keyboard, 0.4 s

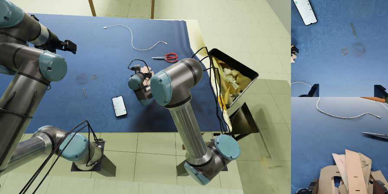R -8 905 774, 16 63 76, 98 -20 -4, 87. L -366 495 554, 2 87 50, -100 2 0, 88. Camera 921, 1 85 53, 100 -1 0

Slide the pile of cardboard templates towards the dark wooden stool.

R> d13 s1 e1
